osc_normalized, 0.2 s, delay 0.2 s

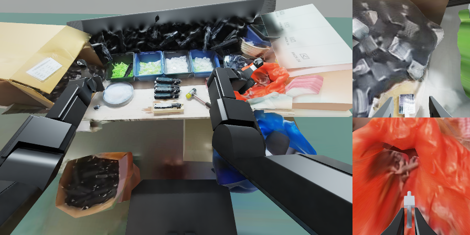R 665 -321 68, 29 -83 -48, -94 -33 0, 11. L 704 423 27, 72 18 -67, 24 -97 0, 36. Base. Camera 219 24 532, 50 0 -87, 0 -100 0

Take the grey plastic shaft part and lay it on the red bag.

[-0.004, -0.006, -0.055, 0.037, -0.007, -0.008, 0.90, 0.000, 0.000, 0.000, 0.000, 0.000, 0.000, 0.25, 0.000, 0.000, 0.000]
